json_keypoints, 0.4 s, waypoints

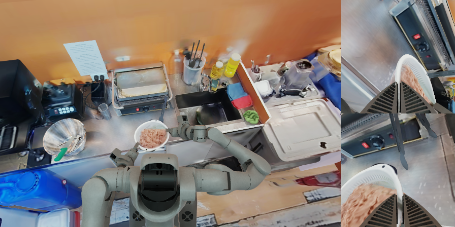R 399 -27 283, 41 49 -77, 23 -87 -42, 10. L 292 160 295, 79 -17 -59, 46 -47 75, 3. Camera -161 -30 1450, 51 -1 -86, 1 -100 2
{"right": {"points": [349.1, -85.4, 375.4, 395.2, -14.0, 289.3, 402.2, -40.3, 276.5]}, "left": {"points": [197.0, 180.4, 364.9, 297.5, 155.0, 303.4, 286.9, 165.9, 286.0]}}

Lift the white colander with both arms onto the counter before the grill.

{"right": {"points": [394.2, -28.4, 383.2, 434.6, 45.0, 296.7, 441.4, 28.3, 288.1]}, "left": {"points": [212.8, 212.7, 368.0, 315.3, 197.5, 306.7, 305.4, 205.8, 291.4]}}
